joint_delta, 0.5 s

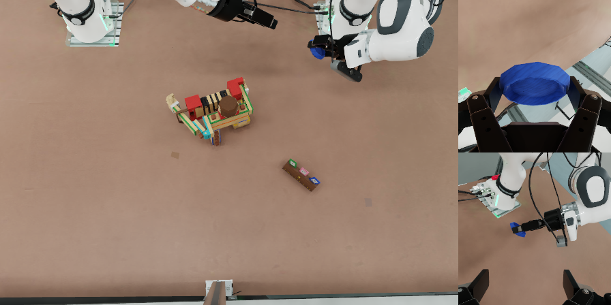R joints 64 6 -11 -103 52 133 -116, 329 120 429, -20 73 -65, 69 58 44, 88. L joints -20 -18 11 -158 -36 109 23, 226 337 184, -48 -52 -70, -3 -79 61, 76. Camera 885 16 1050, -32 2 -95, 1 100 2

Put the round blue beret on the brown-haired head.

R501525504520517516488500 L449432541479344471704460
